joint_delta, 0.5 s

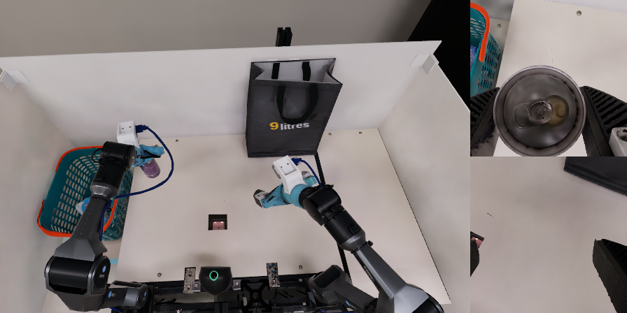R joints 27 60 -57 -3 53 6, 264 -154 382, 57 27 -78, 42 -91 0, 95. L joints -10 86 -83 11 61 -22, 392 262 386, 53 8 -84, 17 -99 1, 57. Camera -87 -21 1114, 54 -2 -84, -5 -100 -1

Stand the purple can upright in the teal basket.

R500500500500500500501 L691654264533571439459
